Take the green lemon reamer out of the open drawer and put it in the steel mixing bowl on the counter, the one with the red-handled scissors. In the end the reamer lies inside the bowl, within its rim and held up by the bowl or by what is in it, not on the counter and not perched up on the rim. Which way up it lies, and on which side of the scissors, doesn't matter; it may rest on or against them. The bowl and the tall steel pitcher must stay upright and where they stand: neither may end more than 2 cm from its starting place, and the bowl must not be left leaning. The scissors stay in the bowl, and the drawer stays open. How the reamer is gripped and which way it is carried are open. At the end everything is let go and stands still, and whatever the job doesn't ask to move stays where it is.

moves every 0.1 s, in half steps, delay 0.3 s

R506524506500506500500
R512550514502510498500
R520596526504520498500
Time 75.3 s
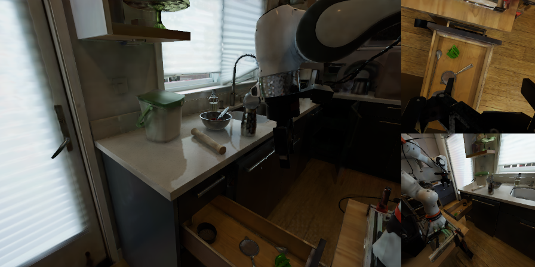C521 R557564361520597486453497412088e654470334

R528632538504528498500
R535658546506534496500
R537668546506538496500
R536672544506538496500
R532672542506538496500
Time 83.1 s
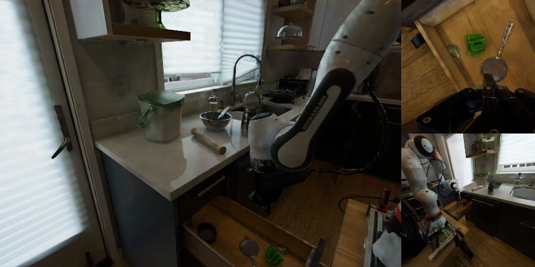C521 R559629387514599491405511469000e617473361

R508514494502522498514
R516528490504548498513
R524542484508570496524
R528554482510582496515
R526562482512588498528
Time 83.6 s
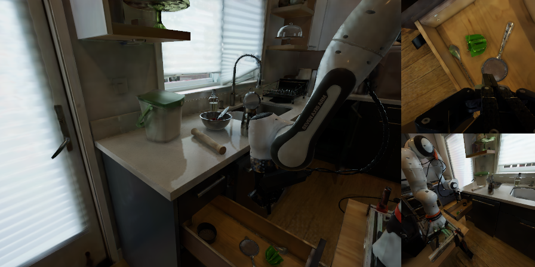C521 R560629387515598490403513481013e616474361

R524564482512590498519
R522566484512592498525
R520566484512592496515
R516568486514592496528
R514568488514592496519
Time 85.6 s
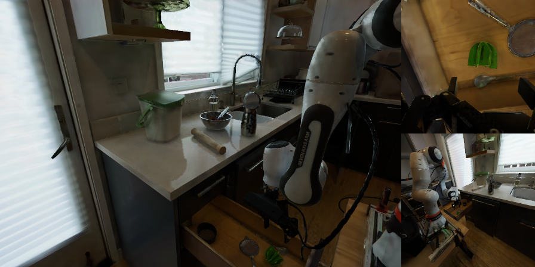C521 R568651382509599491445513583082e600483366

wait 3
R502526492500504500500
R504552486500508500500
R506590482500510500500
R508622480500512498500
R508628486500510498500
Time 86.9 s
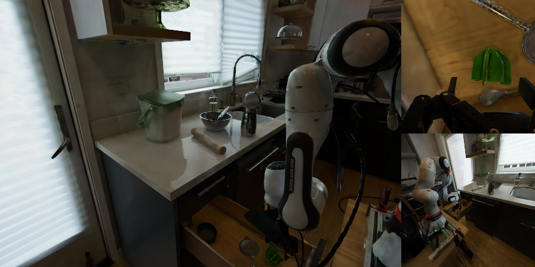C521 R571671379510599492451512586082e584499374

R490514496498500502460
R492506496498500502460
R492502496498500502460
R496500496498500502460
R496500494498500502460
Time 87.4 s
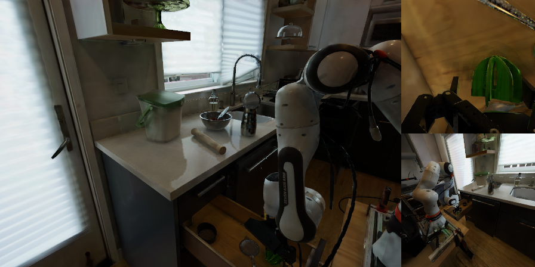C521 R571678379510599492452512587067e580507378

R496500494498500502460
R496500496498500502460
hold
hold
hold
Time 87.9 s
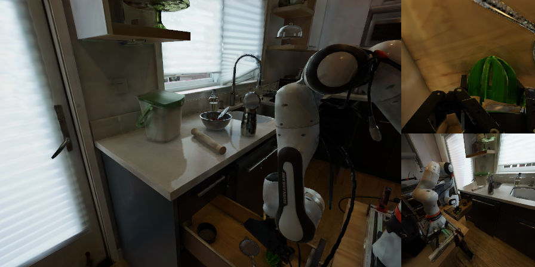C521 R570678378509599491452512587058e580507379

hold
hold
hold
hold
hold
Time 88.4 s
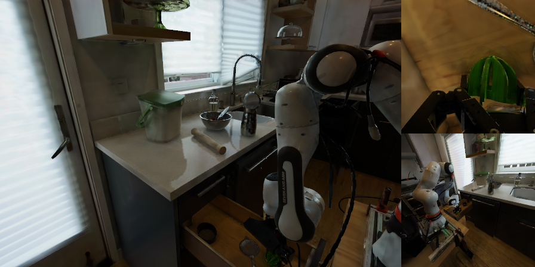C521 R570678379509599491452512587058e580507379

R500480498
R498460498498500500490
R494414504
R494370506
R494328512
R496300514
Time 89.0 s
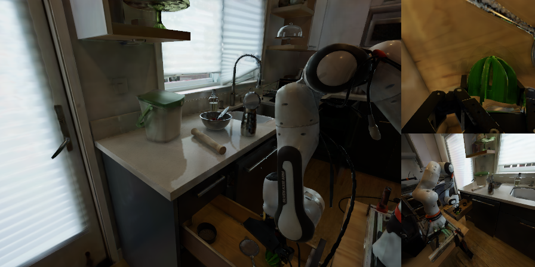C521 R569676379508599491452512587058e583503377

R496286520504494496490
R496286520506490496490
R494292524508488494490
R494304530510488494490
R491316546514486492490
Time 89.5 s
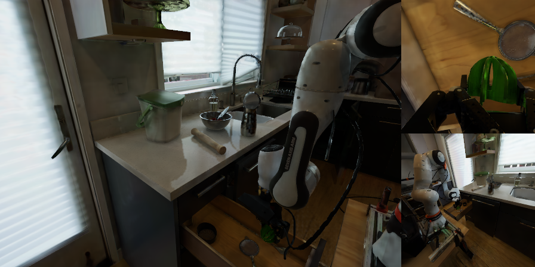C521 R562644387509599493448511584057e603482365

R485326560516484492490
R475336576518482490490
R469346590520480488490
R465356606522480488490
R463366618522476486490
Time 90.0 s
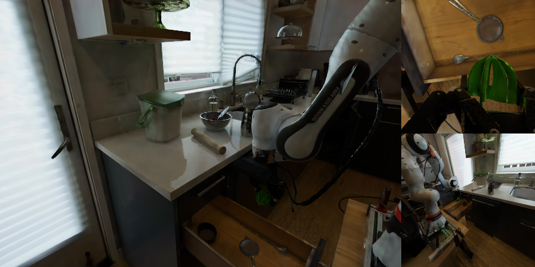C521 R556613398512599502437506577057e626471357

R461376628522474486490
R460384636522472484490
R456394645524472484490
R454404651524472482490
R452416657524474482490
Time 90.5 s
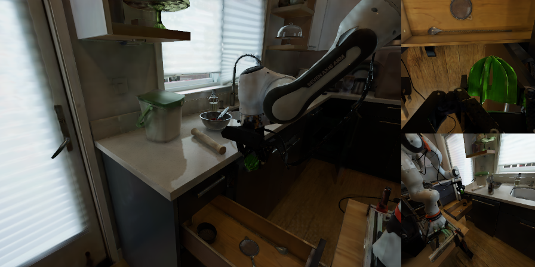C521 R548590416514598516426500567057e631470356

R450422661524474480490
R448430669524474482490
R448434673524474482490
R448442677522476482490
R448448679522478482490
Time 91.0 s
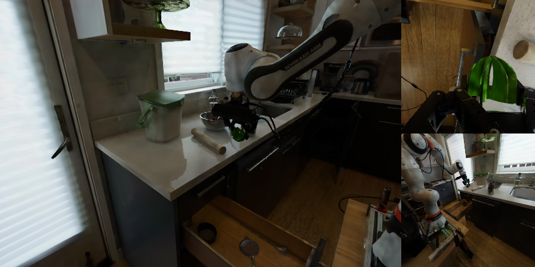C521 R538574443514594531415496552057e623472360

R446456683522478484490
R446462687522478486490
R446472691522480486490
R448478693520482488490
R450486687516488490490
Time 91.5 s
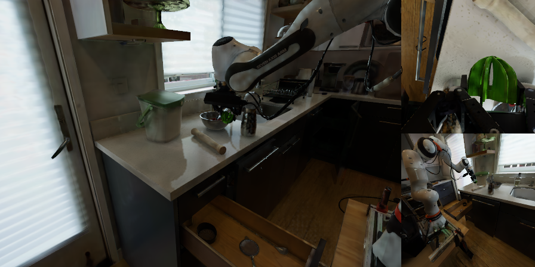C521 R529565473514589543407497537057e609479370

R450492679512492492490
R456496647508494496490
R461498614506498496490
R471496568
R476490534
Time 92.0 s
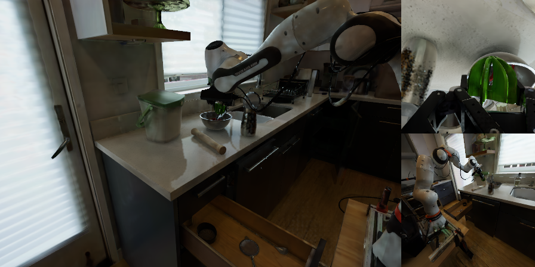C521 R524564505513585552404498528057e597492382

R482486510
R488482500
R494482498
R498484498
R498488498
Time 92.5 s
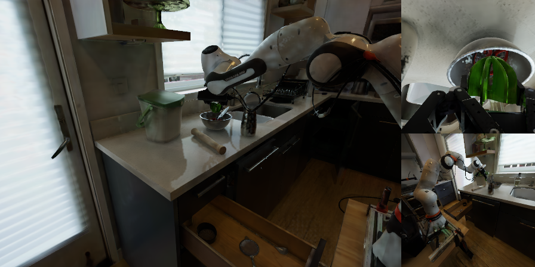C521 R520566513514584553404498527057e592501390

R498494500
hold
hold
hold
hold
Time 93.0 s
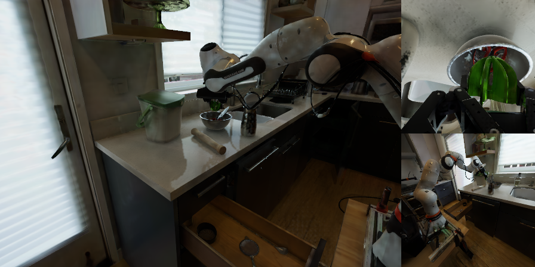C521 R520563513515584553404499528057e592502390

hold
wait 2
R506506518500498498490
R510514538498496496490
R513530562500492494490
R513544584500488492490
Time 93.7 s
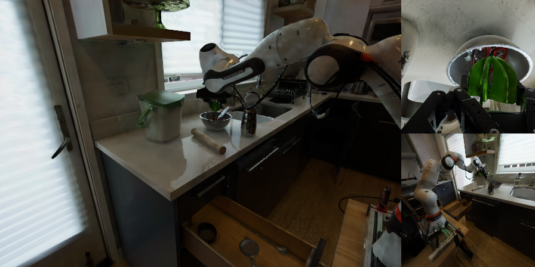C521 R520564514515584553404500528057e591504392

R509564588502488492490
R503576586504486494490
R495586572504490496490
R491590560504492500490
R487580546504494502490
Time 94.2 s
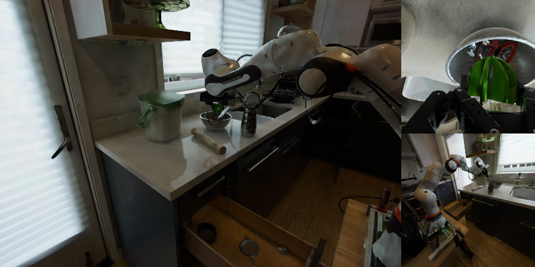C521 R524572524517583553403505523057e590512397

R486568536504496504490
R488550528504496504490
R488538524504498506490
R490520520504498506490
R490508516502498506490
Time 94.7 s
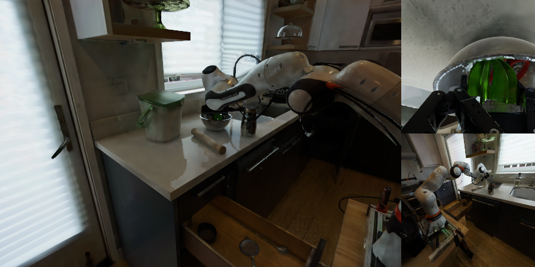C521 R524588531518583553402508521057e589523403

R492500514502498506490
R492498512
R494500510
R494502508
R494502508
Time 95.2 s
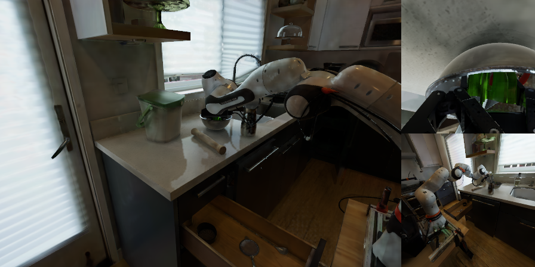C521 R524590532517583554402507520057e588527404

R496502506
R498500504
hold
hold
hold
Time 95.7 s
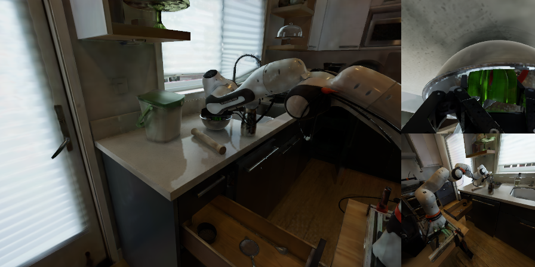C521 R523590534515583554402505520057e589527405

hold
R500500498500500498518
R500498498500500498518
R500498498500502498518
R502498498500502500511
R502482492
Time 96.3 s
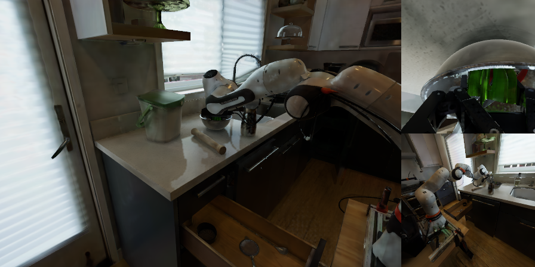C521 R523590534515583554402505519064e589527405

R502466486
R498434476
R498408466
R499388450498502496504
R503380440
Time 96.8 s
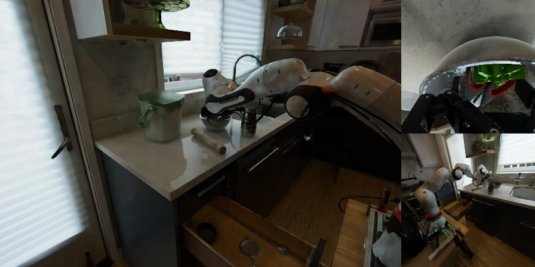C521 R521586533514582555402503519075e589525404

R509384430496502496511
R517394422496502496508
R525420428496502494506
R531442436496504492500
R533472452496504492500
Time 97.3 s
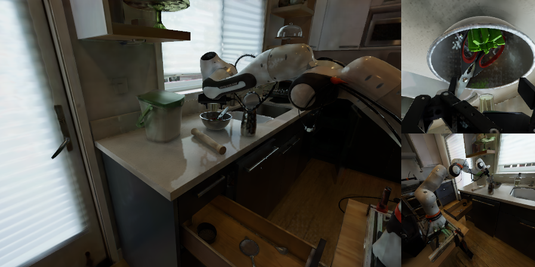C521 R518566527512582556402502518088e589517400

R532492468498504494500
R532502478498504494500
R530504484500504494500
R526500486500504494500
R522498486
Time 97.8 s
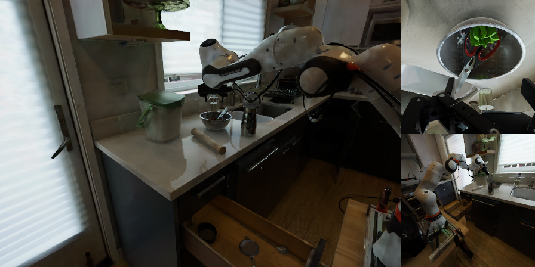C521 R518559521513583554402503518087e590508395

R518500486
R518508486
R516518490
R512522494
R506518500
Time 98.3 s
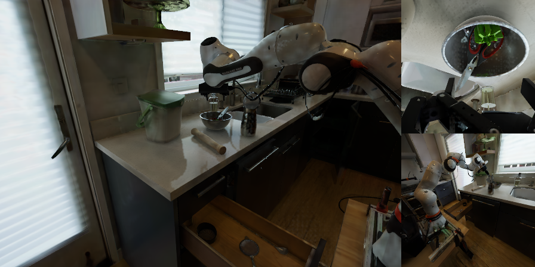C521 R520557519514582555402505519087e591506394

R500508502
R496500504
R494496504
R494496504
R494496506
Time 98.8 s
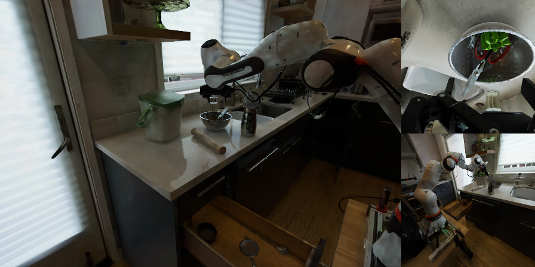C521 R522559518516583554402506520087e591505393

R496496504
R496496504
R496498504
R496498504
R498500504
hold
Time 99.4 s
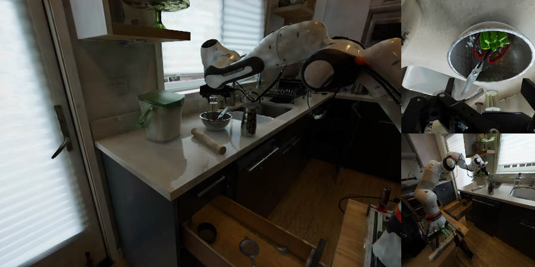C521 R522559518516583554402506520087e591505393

R500502502
R500504502
R500504502
R500504502
R500504502
R500502502
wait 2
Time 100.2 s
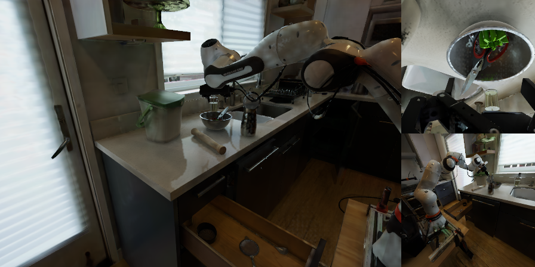C521 R522559518516583554402505520087e591505393

hold
hold
hold
hold
hold
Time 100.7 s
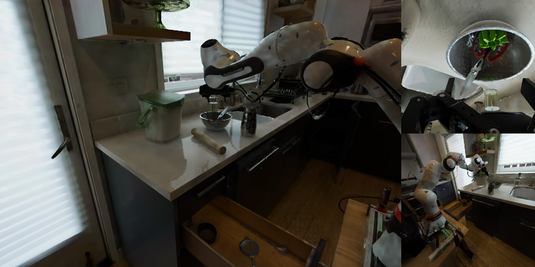C521 R521559519516582555402505520087e591505393

done
